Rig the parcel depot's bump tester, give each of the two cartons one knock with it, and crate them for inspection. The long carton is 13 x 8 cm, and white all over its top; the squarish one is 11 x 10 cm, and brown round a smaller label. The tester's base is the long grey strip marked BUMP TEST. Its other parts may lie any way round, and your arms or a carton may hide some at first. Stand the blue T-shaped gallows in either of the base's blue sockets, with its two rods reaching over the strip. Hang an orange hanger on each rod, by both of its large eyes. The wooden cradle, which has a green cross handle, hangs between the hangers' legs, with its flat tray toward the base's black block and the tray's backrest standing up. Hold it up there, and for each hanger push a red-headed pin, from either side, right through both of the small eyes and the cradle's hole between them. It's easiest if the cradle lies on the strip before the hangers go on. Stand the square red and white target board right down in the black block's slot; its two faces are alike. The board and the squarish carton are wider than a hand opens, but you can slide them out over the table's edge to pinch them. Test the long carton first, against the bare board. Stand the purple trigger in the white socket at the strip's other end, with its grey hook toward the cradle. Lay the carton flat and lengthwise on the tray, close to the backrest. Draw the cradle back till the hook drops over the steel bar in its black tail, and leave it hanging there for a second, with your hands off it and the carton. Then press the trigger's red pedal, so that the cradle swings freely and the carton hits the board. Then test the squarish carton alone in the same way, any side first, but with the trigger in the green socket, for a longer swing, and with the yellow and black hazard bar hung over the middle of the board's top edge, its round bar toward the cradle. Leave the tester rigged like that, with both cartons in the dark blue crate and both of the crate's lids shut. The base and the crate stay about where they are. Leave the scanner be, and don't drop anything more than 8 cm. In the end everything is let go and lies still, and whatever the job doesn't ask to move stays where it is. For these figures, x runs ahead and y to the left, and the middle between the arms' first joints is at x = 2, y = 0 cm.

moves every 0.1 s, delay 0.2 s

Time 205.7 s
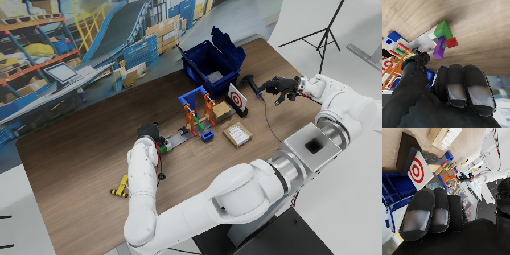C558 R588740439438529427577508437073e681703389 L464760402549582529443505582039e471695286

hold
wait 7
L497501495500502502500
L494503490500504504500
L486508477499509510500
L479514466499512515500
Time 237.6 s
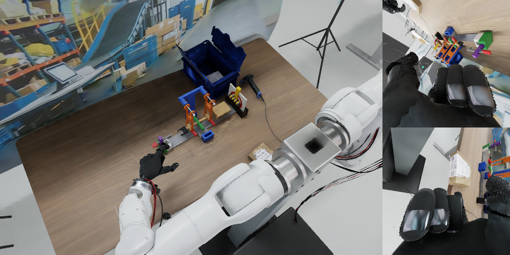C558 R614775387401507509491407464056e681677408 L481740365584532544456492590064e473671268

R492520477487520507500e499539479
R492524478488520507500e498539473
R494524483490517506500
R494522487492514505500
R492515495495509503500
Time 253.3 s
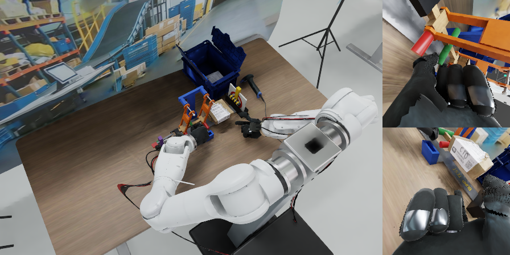C558 R559775434424499565505400504049e668711402 L508779418482580557582480553014e478710305

L494497496
L495497496
L495496496
L494496496
L494496496
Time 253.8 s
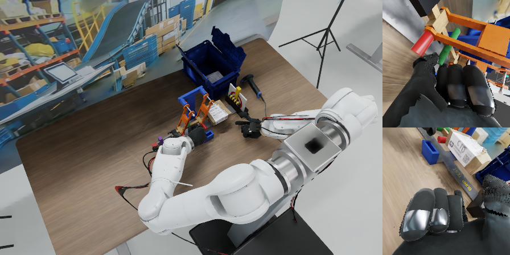C558 R559775434424499565505400504049e668711402 L506778416482580557582480554014e477709303

L494496496
L493496496
L492496496
L493496496
L494496497
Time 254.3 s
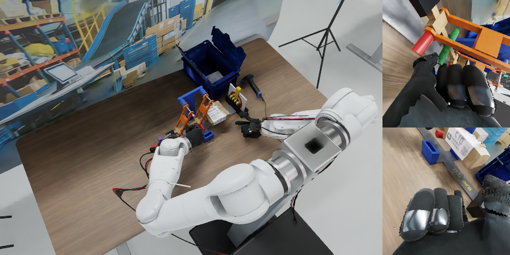C558 R559775434424499565505400504049e668711402 L503776414482580557582480553014e476707301

L497499499
L500501501
hold
hold
hold
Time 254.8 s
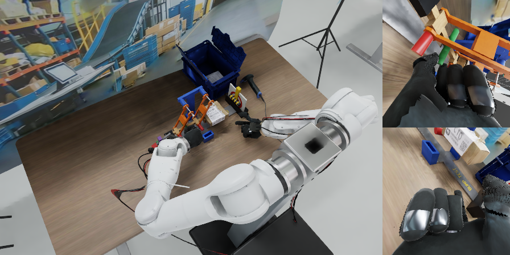C558 R559775434424499565505400504049e668711402 L502775414482580557582480553014e475707300

hold
L501500498
L501500496
L501500494
L501500493
L501500496
L502501499
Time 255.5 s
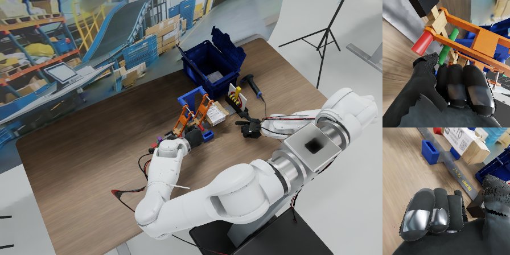C558 R559775434424499565505400504049e668711402 L502775413482580558582480553014e475707300

L501501499
L501501499
L501501499
L501501498
L501501498
L501501499
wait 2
L500501499500500499515
L500501499500500499515
L500501500500500500509
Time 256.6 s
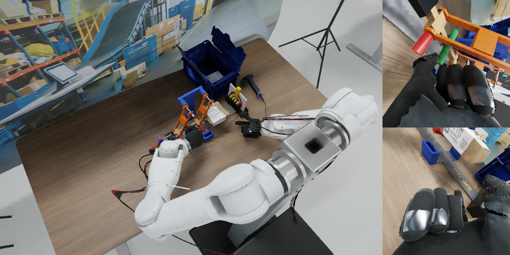C558 R559775434424499565505400504049e668711402 L503775412482580557582480554014e475706299

hold
hold
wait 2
L500498498
L501496497
L503486489
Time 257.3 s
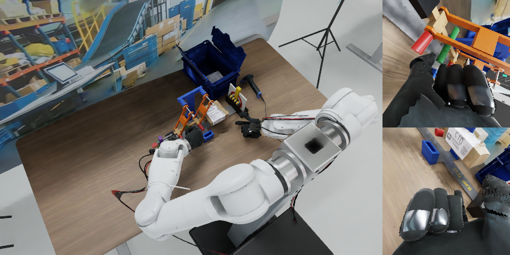C558 R559775434424499565505400504049e668711402 L503775412483580558582479553021e475706299

L505476483
L506470481
L507470482
L505482489
L502493497
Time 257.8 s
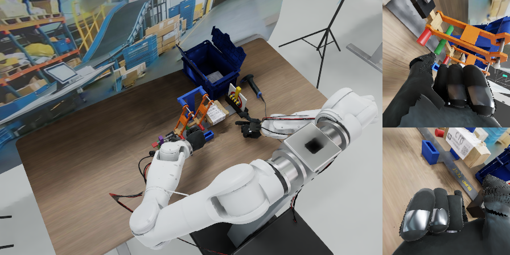C558 R559775434424499565505400504049e668711402 L505767405482580557582480554022e473701292

L501498500
L501498500
L501497500
L501497500
hold
hold
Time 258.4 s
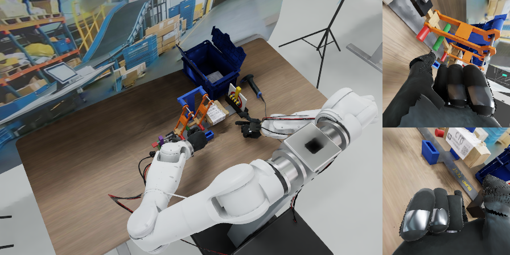C558 R559775434424499565505400504049e668711402 L505764403482580557582480554022e472698289

hold
L496493500498500499506
L491487499497499499506
L479474499495498499514
L471467497491497498512
L460468498489496498510
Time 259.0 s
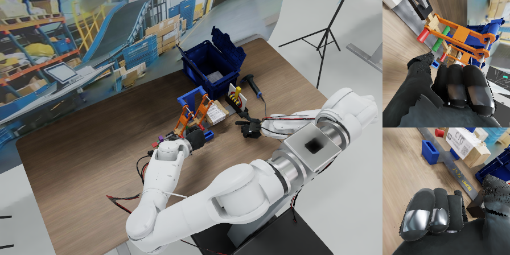C558 R559775434424499565505400504049e668711402 L503760402484583553581480555029e471696289

L456475497488495497506
L444485495484493496500
L437492494482492496500
L435498497482491496500
L439502497482492495500
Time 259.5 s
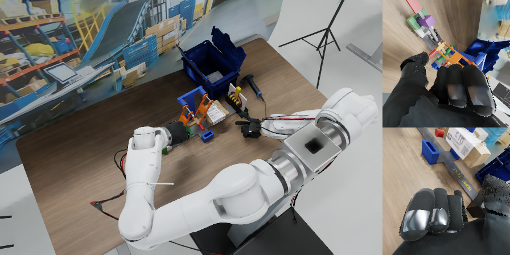C558 R559775434424499565505400504049e668711402 L482750398487595527575491566041e468689290

L449510497485493495500
L457515499488494496500
L471523498490496497500
L480527500493497498500e500497528
L490527500497499499500e501498520
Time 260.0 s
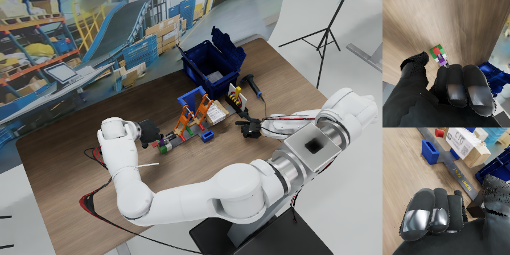C558 R559775434424499565505400504049e668711402 L456756395494600498566506575041e466688304

L495525500
L499519500
L502516500
L501509500
L502504500
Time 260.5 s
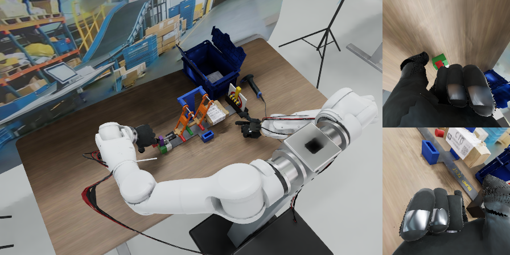C558 R559775434424499565505400504049e668711402 L451767395495600494565508576041e466689313

hold
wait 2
L501503500
L501506500
L500506500
L500507500
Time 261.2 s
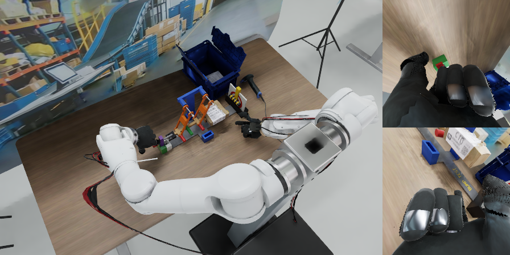C558 R559775434424499565505400504049e668711402 L452769395495600494565508576041e467690313

L500507500
L501506499
L501507499
L501508500e500497506
L501507500e499496505
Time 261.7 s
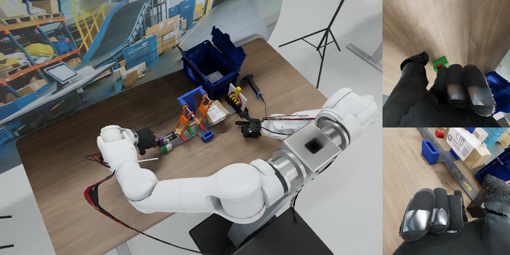C558 R559775434424499565505400504049e668711402 L451772395495600494565508576041e467691315

L498503499
hold
hold
hold
hold
